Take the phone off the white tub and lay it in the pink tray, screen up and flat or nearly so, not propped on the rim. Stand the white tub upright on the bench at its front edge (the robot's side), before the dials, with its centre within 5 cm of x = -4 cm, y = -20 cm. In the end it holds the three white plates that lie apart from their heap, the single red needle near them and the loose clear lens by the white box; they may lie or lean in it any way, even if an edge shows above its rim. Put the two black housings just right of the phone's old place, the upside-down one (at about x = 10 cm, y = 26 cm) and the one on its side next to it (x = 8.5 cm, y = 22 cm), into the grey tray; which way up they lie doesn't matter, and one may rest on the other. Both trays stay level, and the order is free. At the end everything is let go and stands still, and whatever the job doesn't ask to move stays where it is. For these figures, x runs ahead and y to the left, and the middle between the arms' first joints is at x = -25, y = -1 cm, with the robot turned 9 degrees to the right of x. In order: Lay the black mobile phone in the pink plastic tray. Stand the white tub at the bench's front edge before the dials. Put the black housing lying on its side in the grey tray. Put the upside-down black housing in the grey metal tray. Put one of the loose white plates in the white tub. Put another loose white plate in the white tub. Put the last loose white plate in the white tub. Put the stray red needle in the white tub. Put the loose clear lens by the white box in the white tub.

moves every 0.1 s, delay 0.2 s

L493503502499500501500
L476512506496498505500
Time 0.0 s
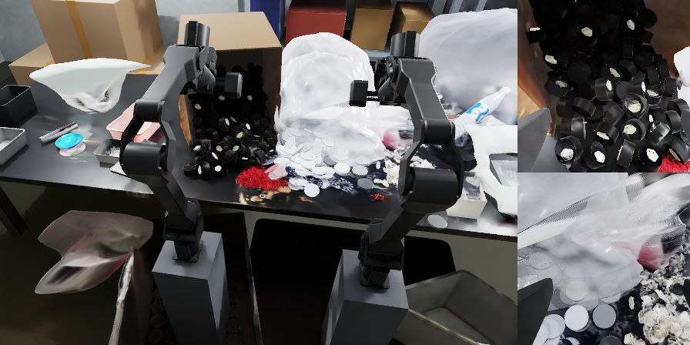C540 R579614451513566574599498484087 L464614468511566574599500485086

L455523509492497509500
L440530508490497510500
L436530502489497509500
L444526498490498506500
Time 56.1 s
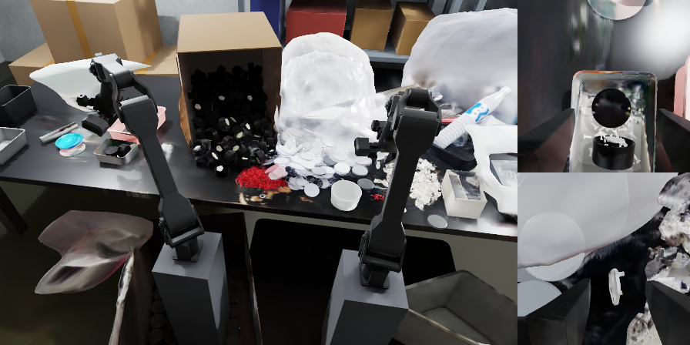C540 R595676461503597525600499491036 L372654477459591509518499598053

R500505500
R499505500
R500505500
R500505500
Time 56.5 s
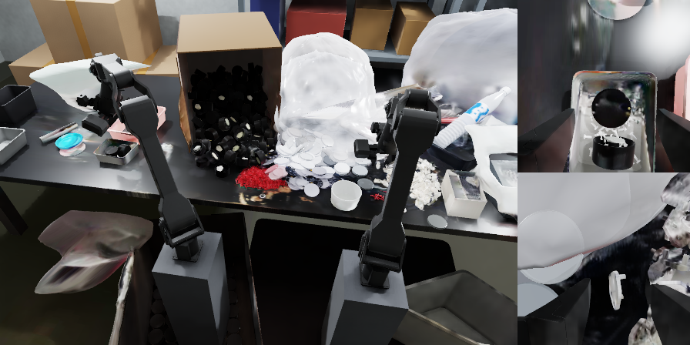C540 R595678462503597525600499491036 L372654477459591509518499598053

R500503500
hold
hold
hold
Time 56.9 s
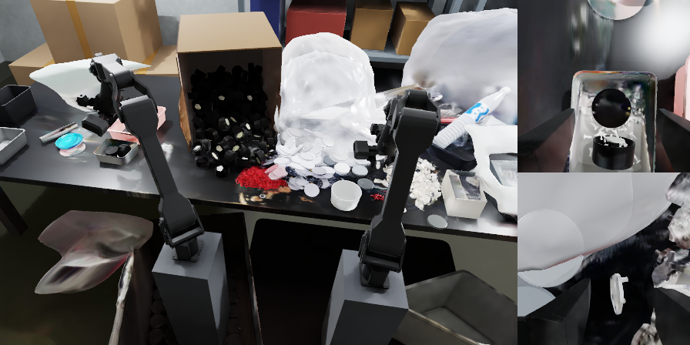C540 R595679462503597525600499491036 L372654477459591509518499598053

R500501499499500500495
R500500500499500500495
R500500500500499500490
R500500500500499500490
R500500500500500500490
R501499500500500500492
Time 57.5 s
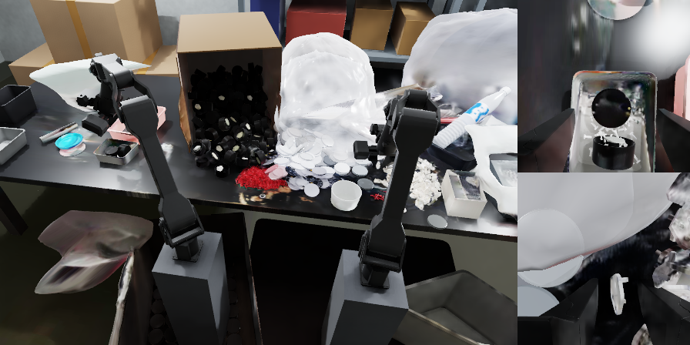C540 R595679462503597525600499491026 L372654477459591509518499598053

R500500500500500500490
hold
hold
hold
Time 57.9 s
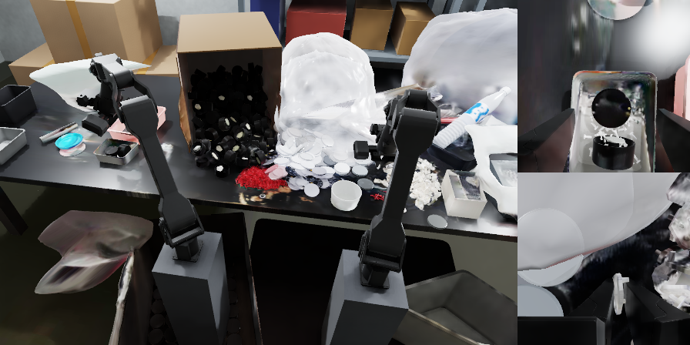C540 R595679462503597525600499492007 L372654477459591509518499598053

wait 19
R500486497
R499459491
R499450489
R500471493
R500494498
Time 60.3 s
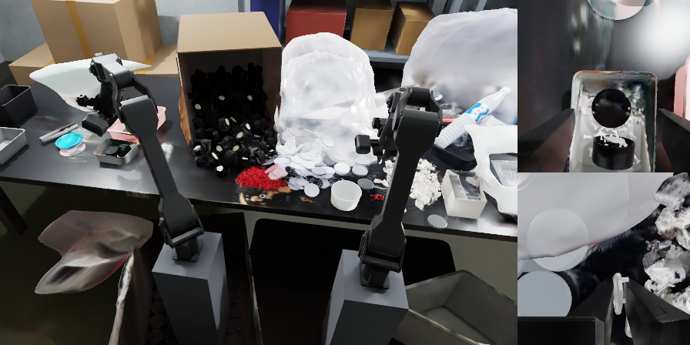C540 R594670460503597525600499492007 L372654477459591509518499598053

hold
hold
hold
hold
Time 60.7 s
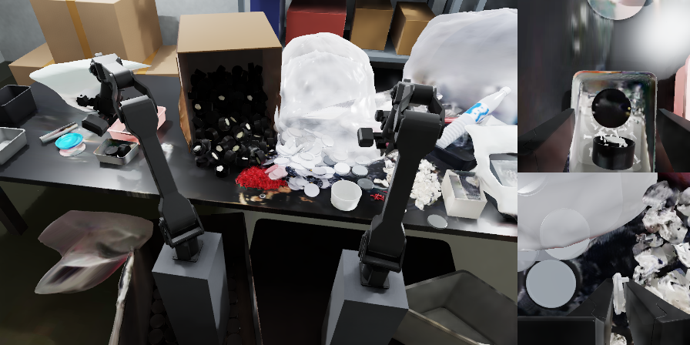C540 R595665459503597525600499492007 L372654477459591509518499598053

hold
R493499496499501501500
R475498486497502502500
R453497472494503503500
R439497458492505504500
R437499447490505503500
R443500441490505502500
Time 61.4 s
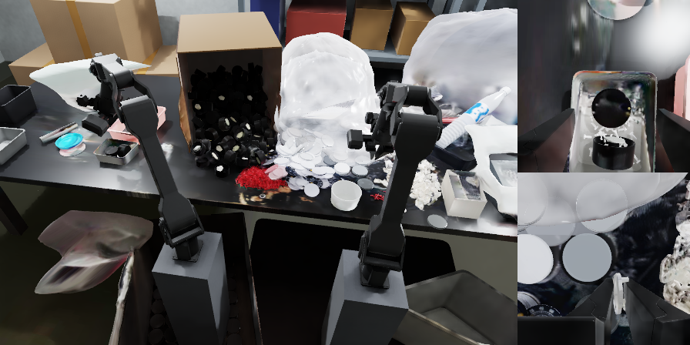C540 R582664451501598519599501489007 L372654477459591509518499598053

R455501441491505501500
R469502451493505500500
R483503469495503499500
R493501487
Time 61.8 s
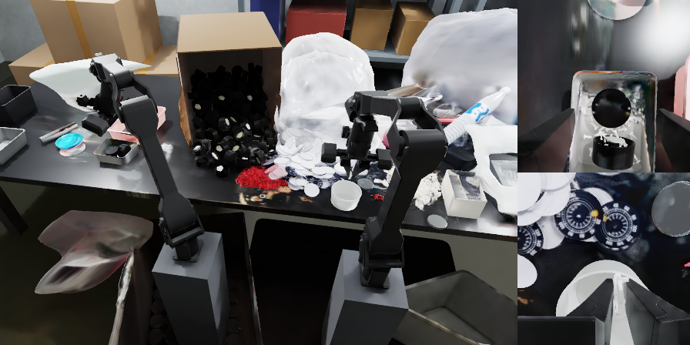C540 R561664429500600507598501482007 L372654477459591509518499598053

R499500497
hold
hold
hold
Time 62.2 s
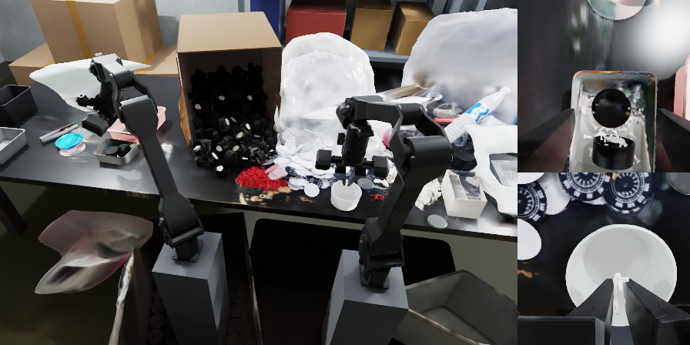C540 R558664423501600503598500480007 L372654477459591509518499598053

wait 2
R500507501
R501524502
R503538501
R503533499
R501515499
R500504500
